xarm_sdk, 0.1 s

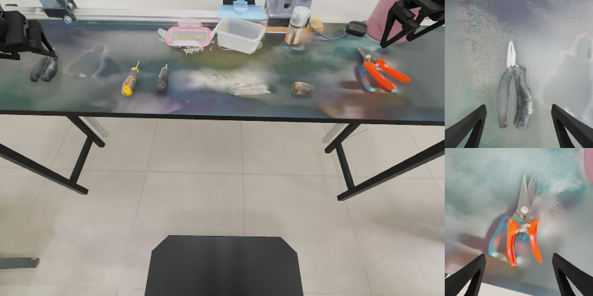R 675 -389 90, 8 3 -100, 36 -93 0, 77. L 637 473 57, 43 8 -90, 17 -99 0, 77. Base. Camera 219 24 363, 49 -1 -87, 1 -100 2
right.set_servo_cartesian([674.6, -388.9, 89.6, -179.9, -4.8, 21.2])
right.set_gripper_position(658)
left.set_servo_cartesian([636.7, 472.7, 56.7, -180.0, -25.9, 9.9])
left.set_gripper_position(651)
base.move(0.0, 0.0, 0.0)

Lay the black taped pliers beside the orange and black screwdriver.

right.set_servo_cartesian([674.7, -388.7, 89.8, -179.9, -4.8, 21.2])
right.set_gripper_position(664)
left.set_servo_cartesian([636.5, 475.8, 52.6, -179.9, -25.8, 10.0])
left.set_gripper_position(666)
